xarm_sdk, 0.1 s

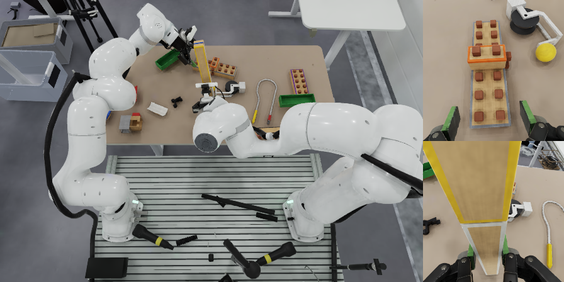R 378 6 187, 82 -3 -57, 5 -99 13, 32. L 711 73 55, -20 -68 -71, -96 28 0, 82. Camera -192 -1 1043, 41 1 -91, 0 -100 -1
right.set_servo_cartesian([378.2, 6.2, 187.2, 167.2, -54.3, 13.6])
right.set_gripper_position(334)
left.set_servo_cartesian([710.9, 73.4, 54.8, 179.8, -45.1, -106.1])
left.set_gripper_position(849)

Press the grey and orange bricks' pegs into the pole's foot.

right.set_servo_cartesian([379.5, 5.2, 187.7, 172.4, -57.2, 8.3])
right.set_gripper_position(0)
left.set_servo_cartesian([711.4, 72.3, 51.8, 179.7, -45.0, -106.4])
left.set_gripper_position(845)
